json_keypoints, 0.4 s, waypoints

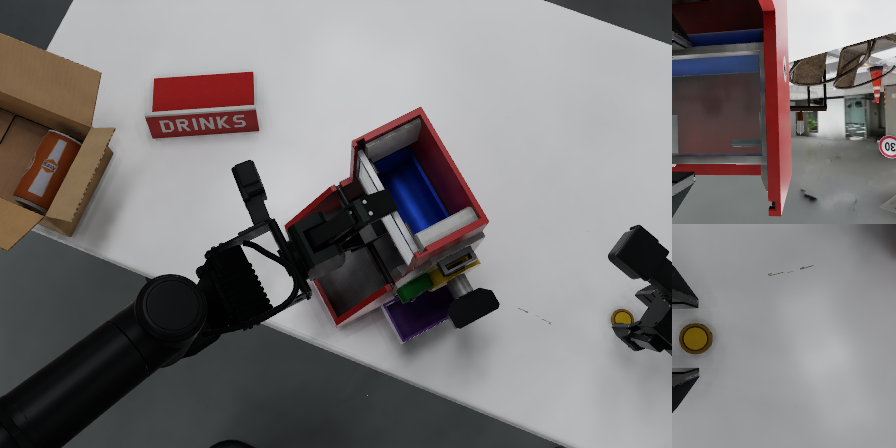R 512 -220 53, 5 21 -98, 97 -24 0, 48. L 475 116 165, 79 -61 0, 0 0 100, 88. Camera 217 66 1075, 23 11 -97, 42 -91 0
{"right": {"points": [505.7, -244.4, 169.8, 479.2, -211.4, 52.4, 545.3, -228.0, 52.6]}, "left": {"points": [379.8, 189.4, 164.5, 474.6, 116.0, 218.9, 474.8, 116.1, 110.5]}}

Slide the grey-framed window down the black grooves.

{"right": {"points": [506.0, -243.8, 170.3, 479.8, -211.1, 52.9, 545.2, -227.4, 53.1]}, "left": {"points": [378.4, 189.9, 162.9, 473.7, 116.8, 217.5, 473.8, 117.1, 108.1]}}
